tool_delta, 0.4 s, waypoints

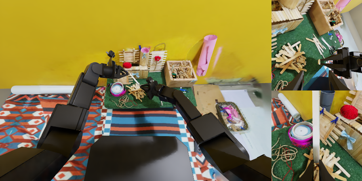R 42 555 350, -75 41 52, 54 -8 84, 7. L -61 459 377, 78 55 30, 62 -64 -45, 37. Base. Camera 692, 0 86 50, 100 0 0

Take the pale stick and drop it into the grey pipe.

R499500500500500500494 L498501535500500499502 B500500500
